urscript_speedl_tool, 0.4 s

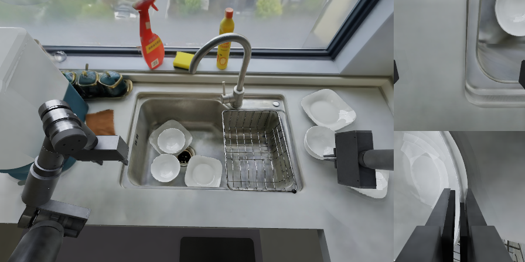R 441 642 241, 1 93 37, -1 37 -93, 2. L -281 647 228, 3 100 0, 100 -3 -1, 80. Camera 921, 0 88 47, 100 0 0

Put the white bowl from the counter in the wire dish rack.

speedl(in_tool([-0.038, -0.028, -0.030, 0.11, -0.07, -0.07]), a=5) # right
rq_move(255) # right
speedl(in_tool([-0.002, -0.005, 0.002, 0.00, 0.00, 0.00]), a=5) # left
rq_move(0) # left
